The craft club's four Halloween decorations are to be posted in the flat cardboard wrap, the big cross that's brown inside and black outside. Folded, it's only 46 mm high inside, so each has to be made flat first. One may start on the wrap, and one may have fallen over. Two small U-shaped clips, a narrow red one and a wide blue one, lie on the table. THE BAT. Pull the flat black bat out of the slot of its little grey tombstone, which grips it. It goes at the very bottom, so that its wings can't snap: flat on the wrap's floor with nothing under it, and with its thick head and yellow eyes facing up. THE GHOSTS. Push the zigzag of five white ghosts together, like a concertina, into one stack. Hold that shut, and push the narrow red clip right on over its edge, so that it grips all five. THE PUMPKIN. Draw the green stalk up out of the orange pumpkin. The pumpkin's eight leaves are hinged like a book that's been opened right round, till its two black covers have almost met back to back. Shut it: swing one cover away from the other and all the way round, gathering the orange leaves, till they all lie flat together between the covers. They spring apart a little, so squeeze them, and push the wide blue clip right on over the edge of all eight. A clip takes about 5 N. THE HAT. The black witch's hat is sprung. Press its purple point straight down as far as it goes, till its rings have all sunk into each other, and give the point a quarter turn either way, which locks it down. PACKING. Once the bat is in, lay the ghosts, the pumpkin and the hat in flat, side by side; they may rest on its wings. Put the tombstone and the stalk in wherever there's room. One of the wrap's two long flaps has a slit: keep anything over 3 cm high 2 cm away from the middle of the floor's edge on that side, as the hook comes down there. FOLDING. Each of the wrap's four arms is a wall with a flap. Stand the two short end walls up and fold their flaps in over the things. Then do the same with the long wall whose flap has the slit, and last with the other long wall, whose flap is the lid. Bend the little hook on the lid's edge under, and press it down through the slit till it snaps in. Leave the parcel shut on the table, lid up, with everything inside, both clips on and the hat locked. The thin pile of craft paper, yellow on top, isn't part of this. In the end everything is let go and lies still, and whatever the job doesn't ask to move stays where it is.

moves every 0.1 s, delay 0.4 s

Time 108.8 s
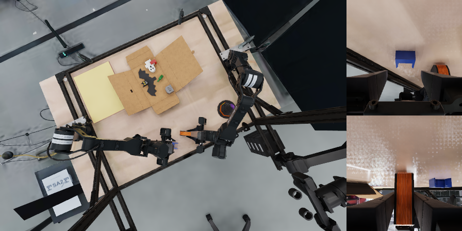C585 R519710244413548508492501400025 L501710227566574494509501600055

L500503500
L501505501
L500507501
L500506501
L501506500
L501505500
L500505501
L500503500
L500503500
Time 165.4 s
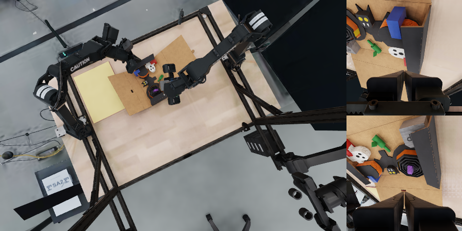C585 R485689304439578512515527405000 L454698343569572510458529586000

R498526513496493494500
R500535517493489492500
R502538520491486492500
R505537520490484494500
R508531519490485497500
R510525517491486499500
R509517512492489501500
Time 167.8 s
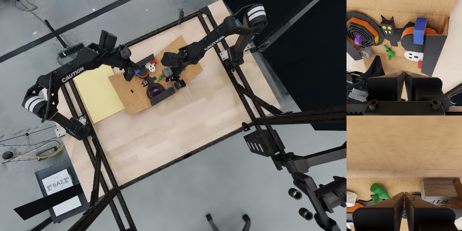C585 R489712319451583474549501413000 L451691327564576512456524586000

L471507449505498506500
L470511454505498505500
L470516459505498505500
L472518466504498504500
L475518473504498503500
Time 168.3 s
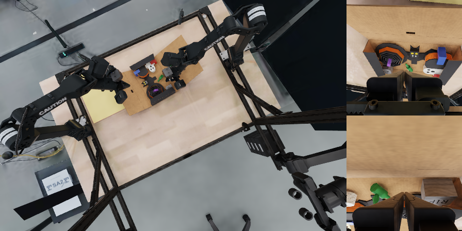C585 R489712319451583474549501413000 L439689300555581520452512587000

L479516480504498503500
L485513486503499502500
L491508493
L496504497
hold
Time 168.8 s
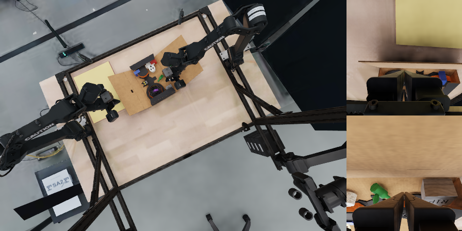C585 R489712319451583474549501413000 L426697284550582527449502586000

hold
hold
hold
hold
hold
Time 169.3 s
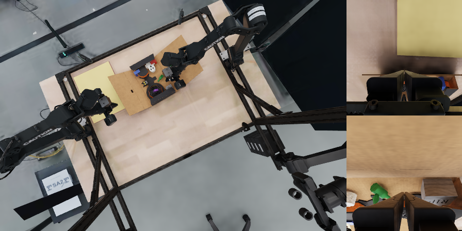C585 R489712319451583474549501413000 L424699282549582529448500586000

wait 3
R500502499 L503504502
R501504500 L506510502
R502506501500499499500 L509512503
R502507501 L509513504500499500500
R501506501 L508512504
R501506501500499500500 L508512504
R502505501 L506510503
R501508500 L505506502
R500510500 L504502502
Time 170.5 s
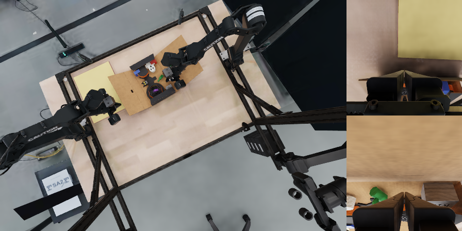C585 R489714319452583473550501413000 L428704283549582529448501585000

R501507500 L507497504
R502504501 L510494506
R501503501 L511492507
R502503500 L509493506
R502503500 L509492506501499498500
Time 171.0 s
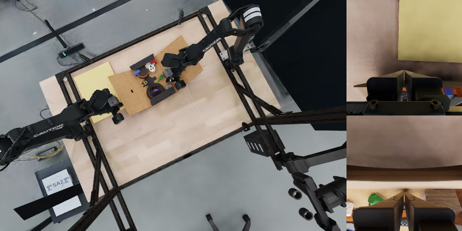C585 R489717319451583472551501414000 L430707284549582529448501585000

R502503500 L510491506502499496500
R502503501 L511490507503499496500
R502503501 L511490507503500496500
R502503501 L511490507503500495500
R502503501 L510490507503500495500
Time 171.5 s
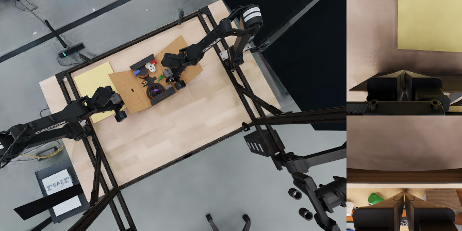C585 R489717319451582472551501414000 L434704287549582530447501585000

R502503500 L511492507503500495500
R502503500 L512494507503500495500
R502503500 L513493508504500494500
R502503501 L513493508504500494500
R502503501 L512494507503500494500
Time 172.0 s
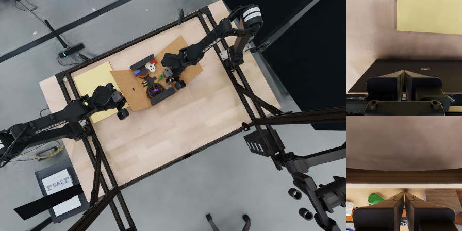C585 R489717319451582472551501414000 L440699291556575535447500585000

R502503500 L511495506503500494500
R502503500 L511497507503500495500
R502503501 L513498508503500495500
R502503501 L514498508503500495500
R502503501 L514497508503500494500
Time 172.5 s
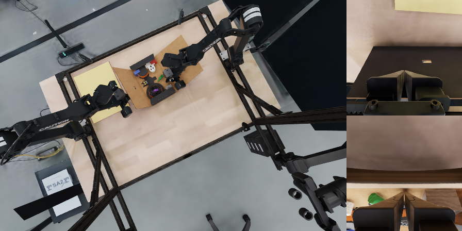C585 R489717319451582472551501414000 L446696294563567539447500585000

R502503500 L513497508504500494500
R502503500 L511498507503500495500
R502503501 L511498507502500497500
R502503501 L512497508
R502503500 L513497508501500498500
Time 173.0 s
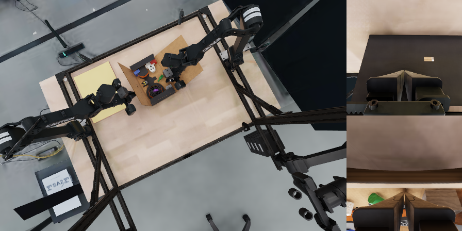C585 R489717319451582472551501414000 L453695298569559542447501585000

R502503500 L513496508501500497500
R502503501 L513496508502500497500
R502503501 L513498508
R502503501 L513499508
R502503501 L513500508
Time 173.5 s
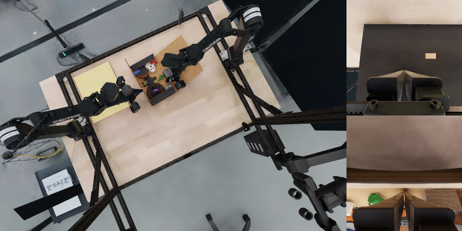C585 R489717319451582472551501414000 L459694302571555543447501585000

R502503500 L513500508
R502503500 L511500507
R502503501 L509504506500500498500
R502503501 L508507505501500498500
R502503500 L508509504501500498500
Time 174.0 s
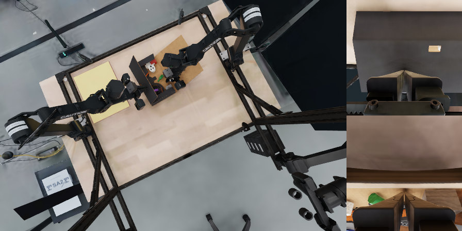C585 R489717319451582472551501414000 L465694305572553544448501585000

R502503500 L507508504501499498500
R502503501 L506507504
R502503501 L505506504501500498500
R502503500 L503504503
R502503500 L502505502
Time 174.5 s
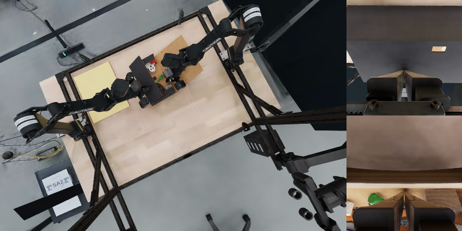C585 R489717319451582472551501414000 L469697308574550545447501585000

R502503501 L502507501
R502503501 L502507500
R502503501 L501507500
R502503500 L501506501501500499500
R502503500 L501506500
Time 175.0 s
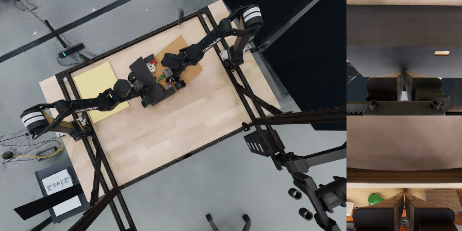C585 R489717319451582472551501414000 L471699309575548546447501585000

R502503501 L501506500
R502503501 L501506500
R502503500 L501506501
R502503500 L501505500
R502503501 L500506500
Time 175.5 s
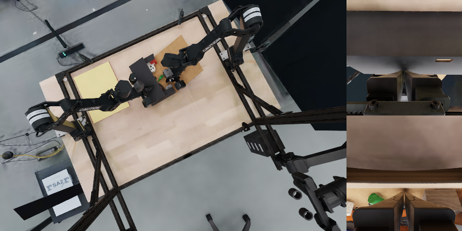C585 R489717319451582472551501414000 L471702309575547546447501585000

R502503501 L500506500
R502503500 L500507500
R502503500 L499506500
R502503501 L499506499
R502503501 L499504500
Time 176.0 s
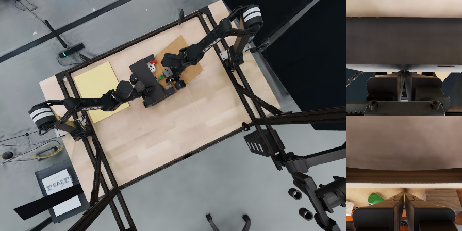C585 R489717319451582472551501414000 L472704310575547546447501585000

R502503501 L499503500
R502503500 L499504500
R502503500 L499504499
R502503501 L499504499
R502503501 L499504499
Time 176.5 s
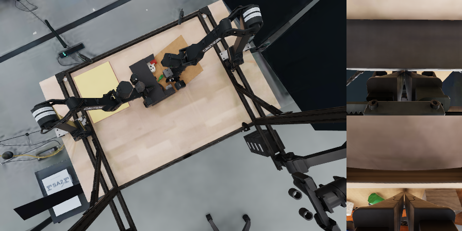C585 R489717319451582472551501414000 L472704310576546547447501585000

R502503501 L499504499
R502503500 L499504499
R502503500 L499504499
R502503501 L499504499
R502503501 L499504499
R502503501 L499504499
R502503501 L499504499
R502503500 L499504499
R514485507 L499504499
R526466514 L499504499
R532456515499500500500 L498504500
R531455513498499502500 L499504499
R532456513498499502500 L499504499
R532455513498499501500 L499504499
R532454513498499501500 L499504499
R531453512497499502500 L499504500
